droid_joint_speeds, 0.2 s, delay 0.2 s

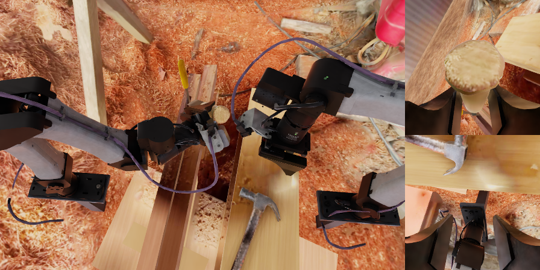R joints 67 87 77 -77 -14 -13, 61 -171 166, -20 13 -97, 96 -16 -22, 55. L joints -80 94 34 57 -32 43, 180 10 177, 67 -74 -4, -55 -46 -70, 30. Camera -193 19 781, 44 2 -90, 7 -100 1

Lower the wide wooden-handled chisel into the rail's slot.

[0.81, 0.10, -0.01, 0.10, 0.16, -0.25, 0.37, 0.15, -0.11, 0.14, -0.44, -0.61, -0.92, 1.00]
